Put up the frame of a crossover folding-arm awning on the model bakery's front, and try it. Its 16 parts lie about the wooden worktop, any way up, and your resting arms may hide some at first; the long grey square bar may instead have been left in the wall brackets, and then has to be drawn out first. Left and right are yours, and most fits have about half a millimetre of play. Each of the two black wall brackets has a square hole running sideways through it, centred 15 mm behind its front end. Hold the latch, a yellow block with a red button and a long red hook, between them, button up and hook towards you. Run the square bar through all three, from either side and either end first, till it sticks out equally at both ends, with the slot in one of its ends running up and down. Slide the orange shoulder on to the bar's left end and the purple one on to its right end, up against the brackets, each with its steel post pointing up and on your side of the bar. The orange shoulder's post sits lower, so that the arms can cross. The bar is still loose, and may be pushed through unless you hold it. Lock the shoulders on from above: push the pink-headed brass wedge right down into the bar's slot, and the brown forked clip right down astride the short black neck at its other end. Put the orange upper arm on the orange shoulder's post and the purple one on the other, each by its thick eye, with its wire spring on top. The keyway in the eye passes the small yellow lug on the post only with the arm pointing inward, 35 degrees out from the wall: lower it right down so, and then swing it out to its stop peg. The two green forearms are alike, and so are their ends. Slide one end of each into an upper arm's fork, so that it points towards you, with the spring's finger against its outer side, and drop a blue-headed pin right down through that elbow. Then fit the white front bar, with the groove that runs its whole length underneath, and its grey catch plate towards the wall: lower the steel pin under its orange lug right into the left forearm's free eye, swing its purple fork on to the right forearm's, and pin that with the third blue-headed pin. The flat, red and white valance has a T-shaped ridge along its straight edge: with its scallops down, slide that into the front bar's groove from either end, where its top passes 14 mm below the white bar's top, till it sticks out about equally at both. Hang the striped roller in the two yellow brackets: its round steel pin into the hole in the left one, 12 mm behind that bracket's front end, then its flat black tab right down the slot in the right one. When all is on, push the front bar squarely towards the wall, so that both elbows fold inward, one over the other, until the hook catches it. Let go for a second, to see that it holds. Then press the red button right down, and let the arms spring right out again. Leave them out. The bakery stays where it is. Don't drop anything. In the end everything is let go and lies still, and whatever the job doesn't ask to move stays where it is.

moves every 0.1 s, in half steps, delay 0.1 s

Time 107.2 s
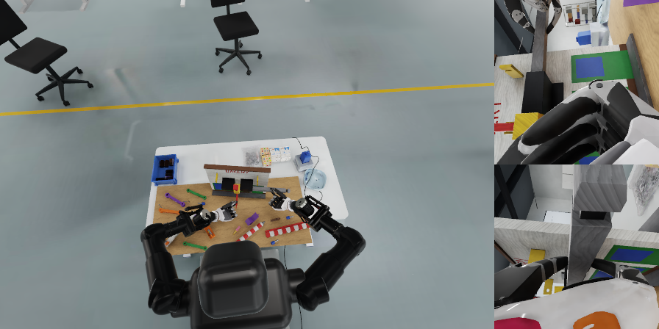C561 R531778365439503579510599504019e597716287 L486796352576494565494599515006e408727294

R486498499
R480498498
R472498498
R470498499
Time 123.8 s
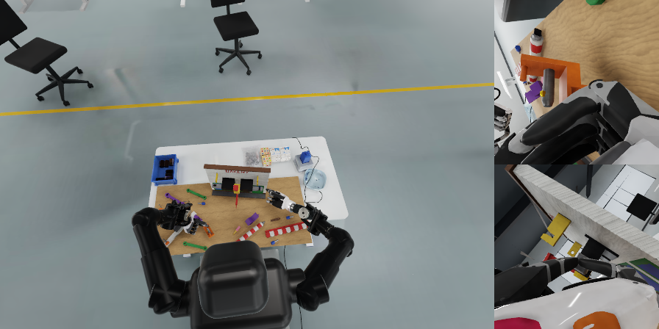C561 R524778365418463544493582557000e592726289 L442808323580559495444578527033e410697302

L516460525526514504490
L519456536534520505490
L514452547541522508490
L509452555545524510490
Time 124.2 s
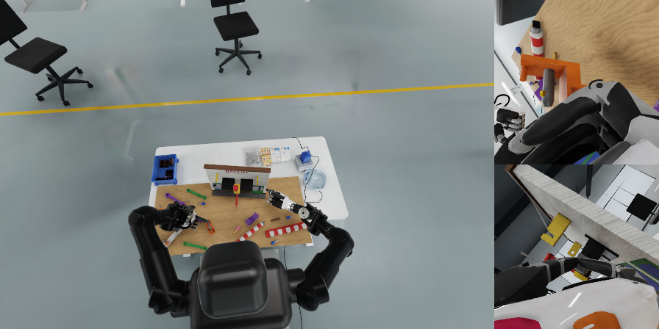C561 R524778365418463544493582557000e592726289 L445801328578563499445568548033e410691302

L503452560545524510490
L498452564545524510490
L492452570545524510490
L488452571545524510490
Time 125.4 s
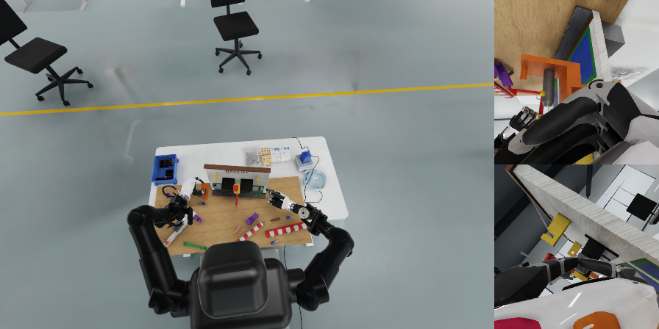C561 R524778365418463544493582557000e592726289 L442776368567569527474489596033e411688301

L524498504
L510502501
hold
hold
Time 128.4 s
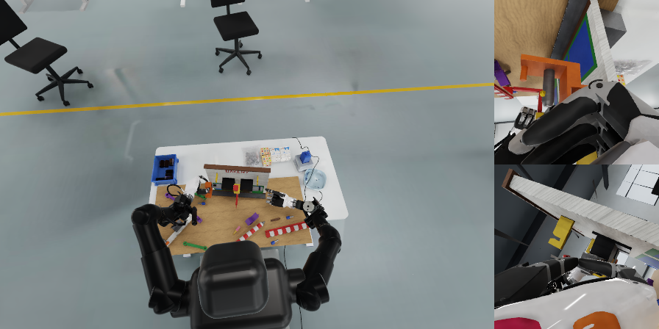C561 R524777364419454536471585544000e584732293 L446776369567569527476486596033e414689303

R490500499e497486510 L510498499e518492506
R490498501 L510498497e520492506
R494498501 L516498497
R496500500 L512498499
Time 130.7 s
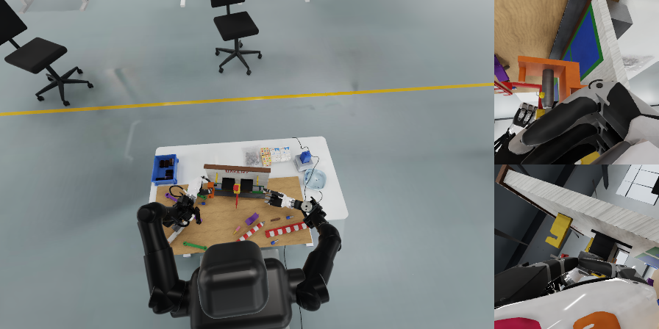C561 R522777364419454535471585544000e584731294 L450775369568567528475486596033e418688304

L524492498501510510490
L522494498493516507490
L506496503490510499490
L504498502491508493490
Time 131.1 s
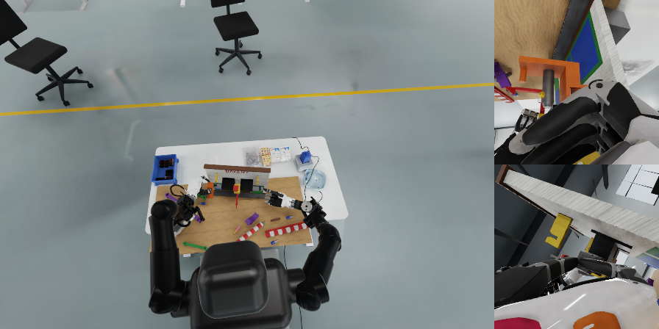C561 R522777364419454535471585545000e584731294 L449776368565571527477485596032e429685306

L500498502497498494490
L496498502502490496490
L498500500504494498490
L498500502506500503490
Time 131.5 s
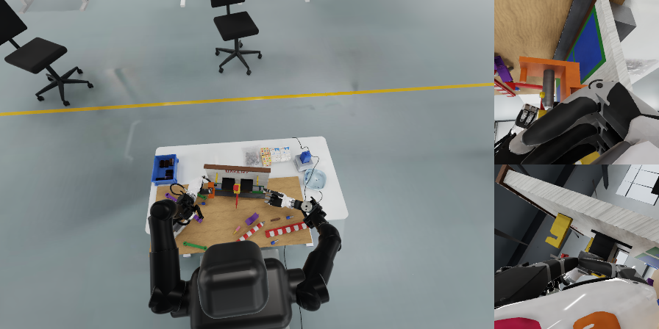C561 R522777364419454535471585545000e584731294 L450775369567569525476488596032e429684306

hold
L496500500
L496498500
L496500502
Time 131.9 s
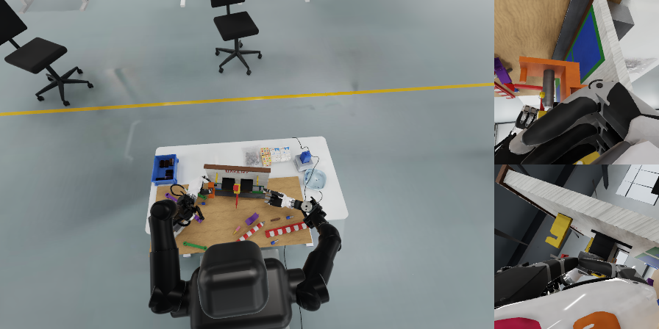C561 R522777364419454535471585545000e584731294 L450775369567570526477486596032e429685306

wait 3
L504498500500502498490
L512498499500506496490
L516498499500506498490
L518500500
L516500499
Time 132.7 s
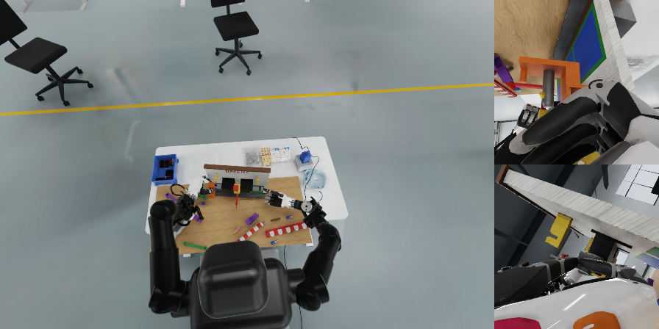C561 R522777364419454535471585544000e584731294 L451775369568569525478486597032e429685306

L516498497
L520498498
L520498498
L524498498e498502500
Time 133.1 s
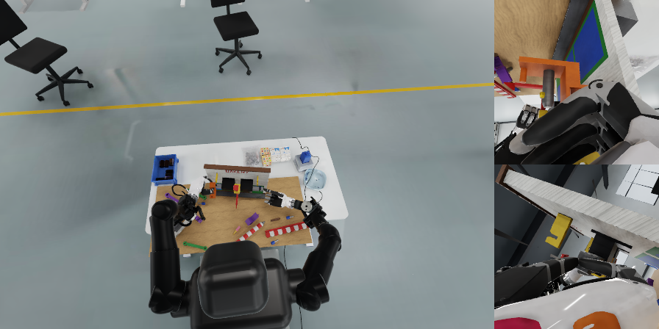C561 R522777364419454535471585544000e584731294 L452776369567569526477486596032e430685306

L528498496e498504500
L530498497500504496490
L532498497500506496490
L534498497500506496490
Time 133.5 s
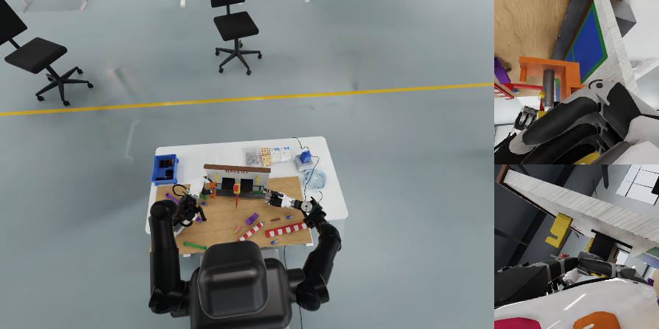C561 R522777364419454535471585545000e584731294 L452776369566570527476486596032e429685306

L538498497500506496490
L543498496500508496490
L545498496501508494490
L547498496501508494490
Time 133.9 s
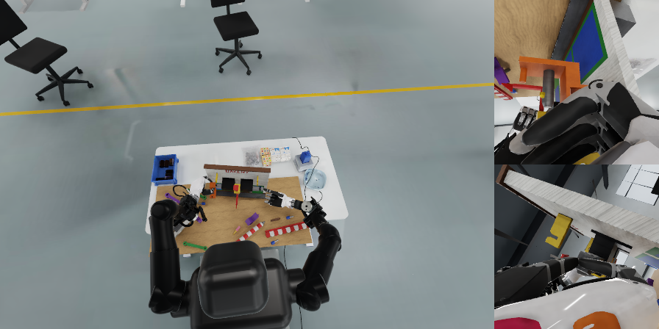C561 R522777364419454535471585545000e584731294 L452776369566570527475486596032e429685306

L551498496500510496490
L552498497500510496490
L554498497501510494490
L556500497501510494490
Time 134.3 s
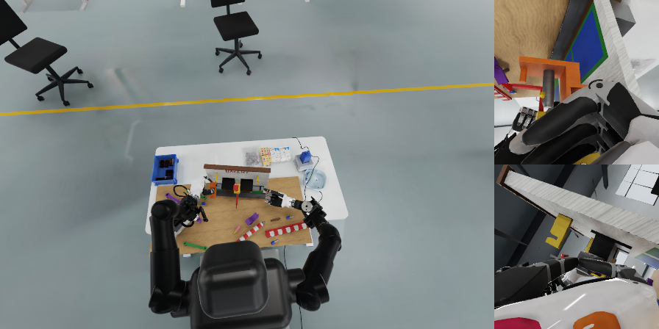C561 R522777365419454536471585545000e584731294 L453776369565571528475485596032e430685306

L558500497501510494490
L558500497499510494490
L558500497499512494490
L558500497501512494490
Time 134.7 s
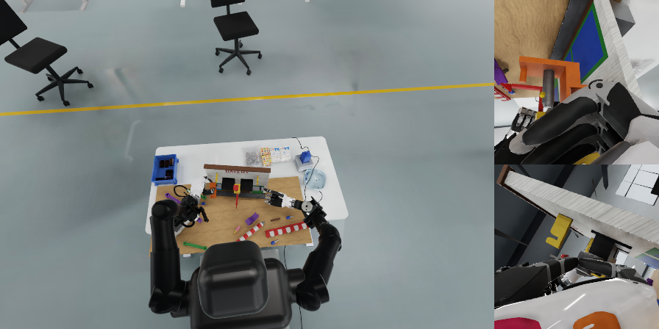C561 R522777365419454536471585545000e584731294 L453776368564571529474485595032e430685306

L556500497501512492490
L556500497501512492490
L556500497501512494490
L556500497499512494490
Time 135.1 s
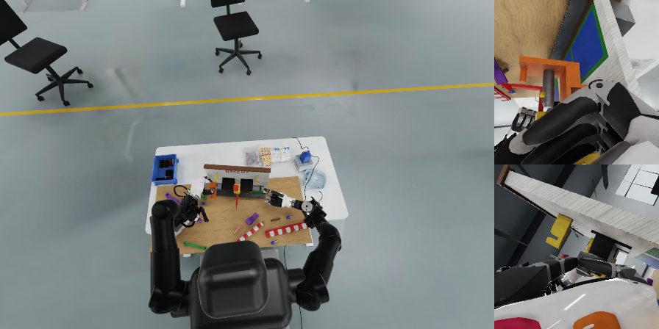C561 R522777365419454536471585545000e584731294 L453776368565571529474485595032e430685306

L556500497499512494490
L556500497501512494490
L556500497501512494490
L556500497501512494490
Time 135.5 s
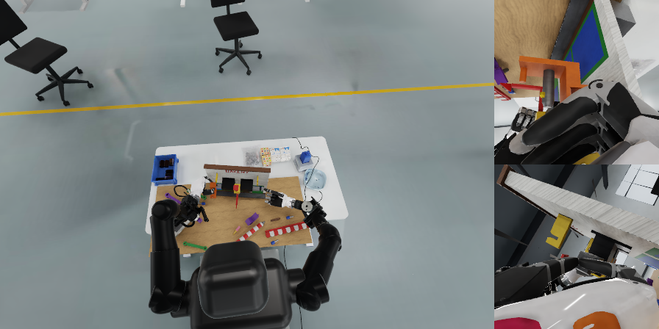C561 R522777365419454536471585545000e584731294 L453776368565571529474485595032e430685306

L556500497501512492490
L556500497501512492490
L500500500500500500490
R496498500
L496498496
L496498496
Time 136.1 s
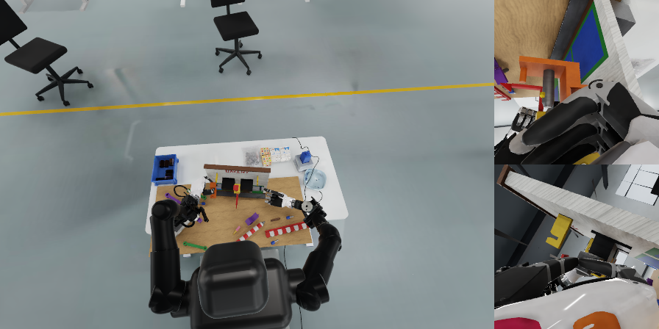C561 R522777365419454536471585545000e584731294 L453776368565571529474485595032e430685306

hold
hold
hold
L504500498501504494490
L508498497503508488490
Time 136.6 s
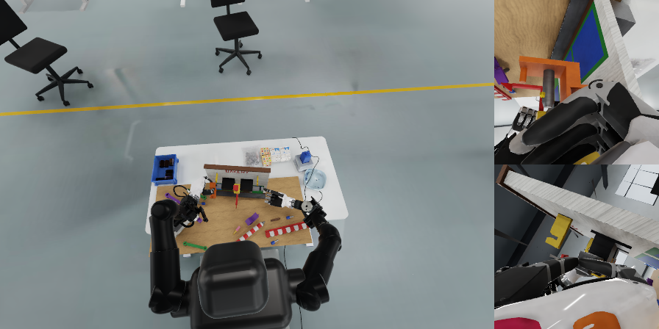C561 R522777365419454536471585544000e584731294 L453775368565570528475485596032e429685306

L508500497503508488490
L508500497502504498490
L510498495503500506490
L510498495499504508490
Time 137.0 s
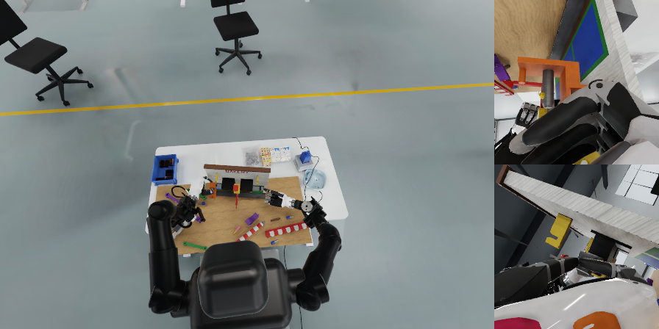C561 R522777365419454536471585544000e584731294 L452775368568567529476484596032e427686306

L512498497493512507490
L510498499490514499490
L510498499491510493490
L510498499497502494490
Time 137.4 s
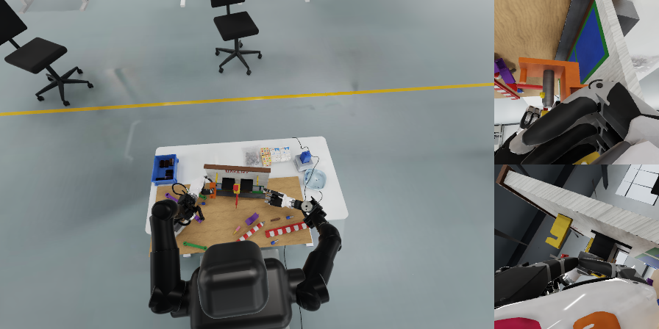C561 R522777365419454536471585544000e584731294 L452775369568570523481487597032e430685306

L510500499501494494490
L510500499504496496490
L510500499504502500490
L510500497
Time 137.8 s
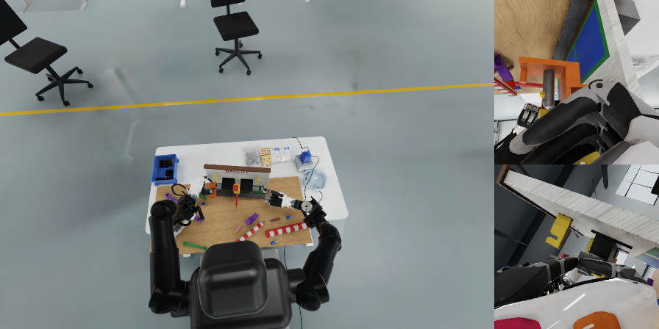C561 R522777365419454536471585544000e584731294 L452776369568569525478487597031e429685306

L510500497e492502499
L510498497e492502499
L510498497
L510500497
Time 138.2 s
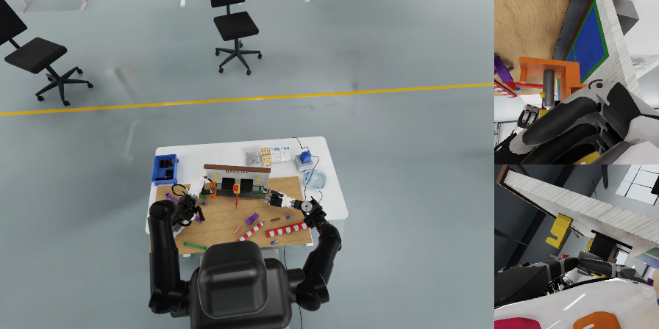C561 R522777365419454536471585544000e584731294 L452776369568569525478486597031e428685306

L510500499
L510498499
L510498499
L510500497
L510500497
L510498499
L510498499
L510500497
L510500497
L510498499
L512498497502502496490
L516498497503500492490
L518498498503500492490
L516498495504500500490
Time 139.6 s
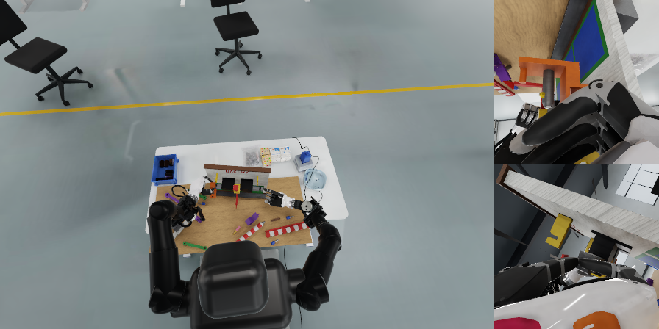C561 R522777365419454536471585544000e584731294 L452776368569568527476485596031e428686306

L518498496505500506490
L518498496499506506490
L520498498492514505490
L518498500490514499490
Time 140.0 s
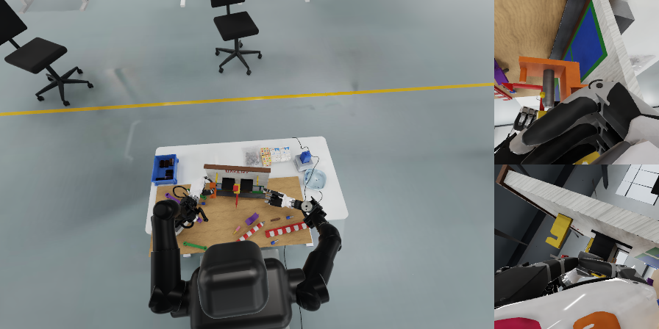C561 R522777365419454536471585544000e584731294 L453775368566570528477484596031e431686307

L516498499491512493490
L512498499497504494490e482502498
L500500502502492496490e480506498
L498500502504494498490
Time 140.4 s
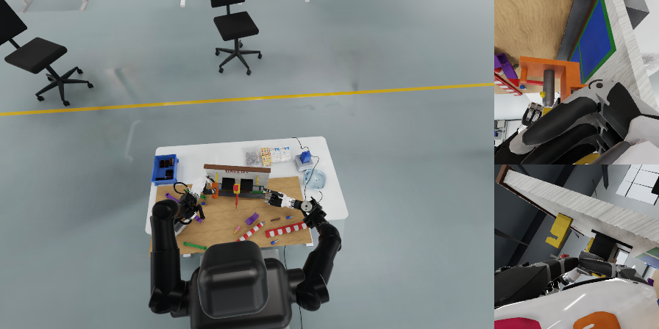C561 R522777364419454535471585544000e584731294 L455775368569569522481489597031e430684306

L500500500504500502490
hold
hold
hold
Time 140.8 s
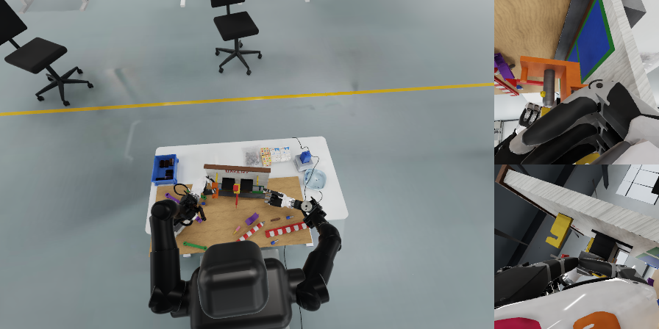C561 R522777364419454535471585544000e584731294 L455775368569569524480487597031e430685306

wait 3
L502500500
L504500500
L508500499
L510500499
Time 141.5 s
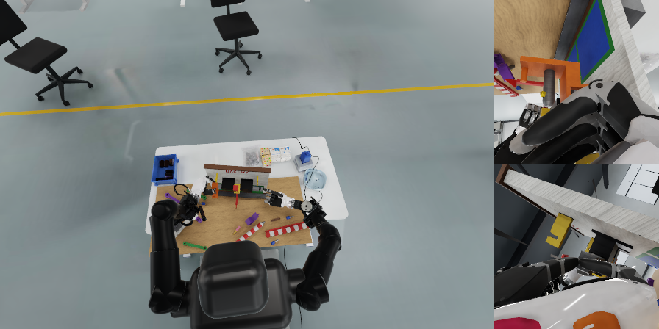C561 R522776364419454535471585544000e584731294 L455776368568569524480487597031e430685306

L512500499
L514500499
L518498500
L520498498
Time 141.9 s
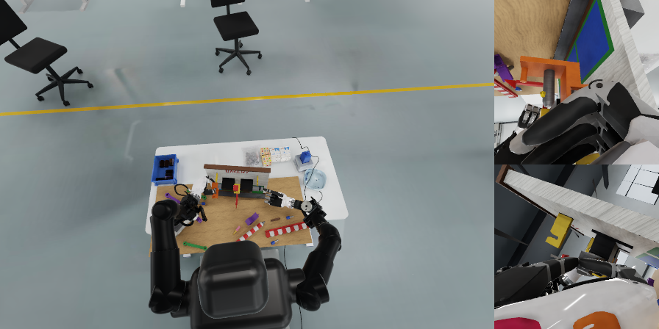C561 R522776364419454535471585544000e584731294 L455776368567570525479486597031e430685307

L522498498
L524498498
L526498498
L530498499
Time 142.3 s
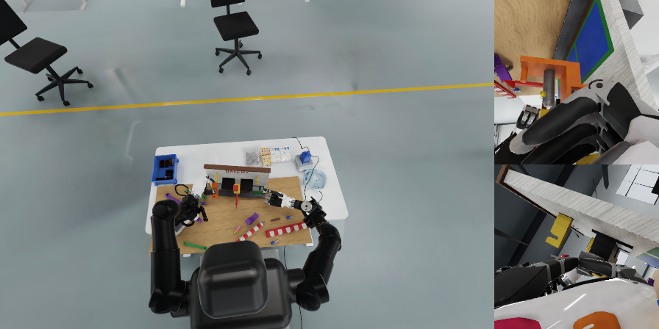C561 R522776364419454535471585544000e584731294 L455776368567570525478486597031e431685307

L532498499500504496490
L534500497500504496490
L536500497500506496490
L540500498501506494490
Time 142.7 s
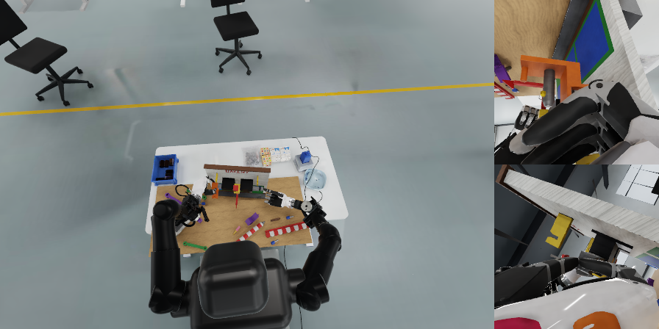C561 R522776364419454535471585544000e584731294 L455776368566570526477486596032e431685307

L542500498501506494490
L544500498501508494490
L542500500500508496490
L542500500500508496490
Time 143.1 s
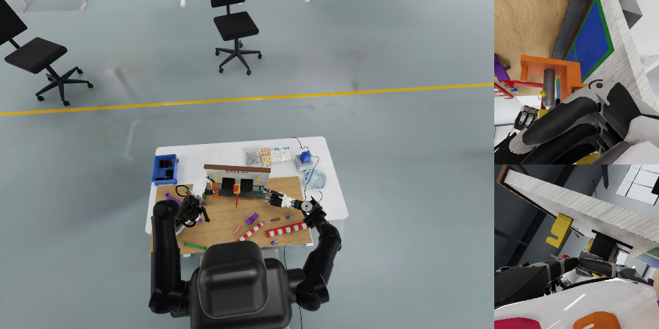C561 R522776365419454535471585545000e584731294 L456776368566570527476486596032e431685307

L542500500499508494490
L542500500499508494490
L542500500501508494490
L542500500500508496490
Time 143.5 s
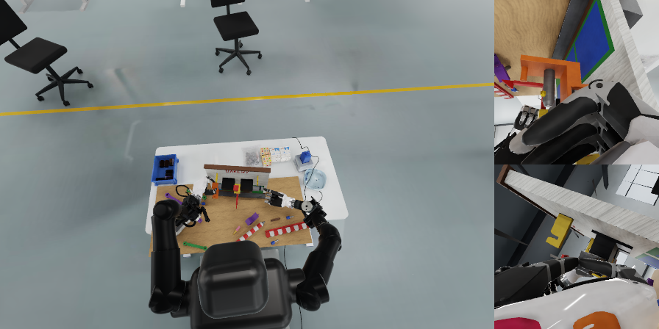C561 R522776365419454535471585545000e584731294 L456776368566570527476486596032e431685307

L542500500500508496490
L542500500501508494490
L542500500501508494490
L540500499501508494490
L542500500501508494490
L542500500499508494490
L542500500499508494490
L500500500500500500490
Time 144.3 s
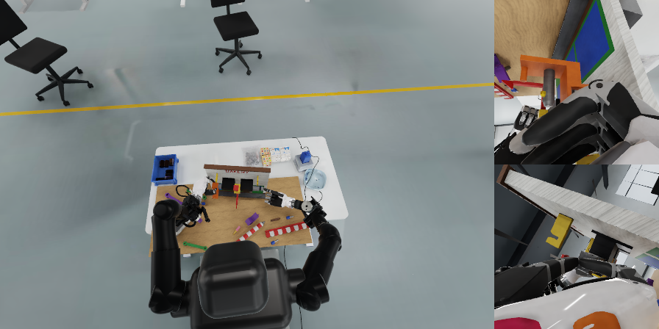C561 R522776365419454535471585545000e584731294 L456776368566570527476486596032e431685307

hold
L494500499
L494500499
L496500500
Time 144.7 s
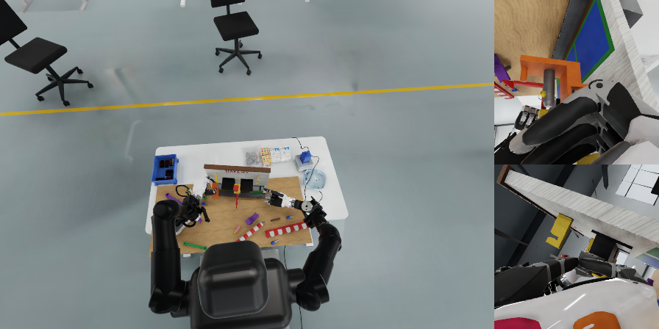C561 R522776365419454535471585545000e584731294 L456776368566570527476485596032e431685307

hold
hold
L496500502498502498490
L494500501498506496490
L492500503
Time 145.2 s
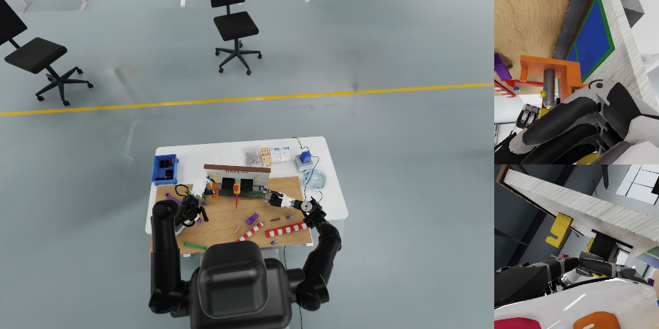C561 R522776364419454535471585544000e584731294 L456775368567570526477486596032e431685307

L490500503
L492500501
L492500501
L492500501
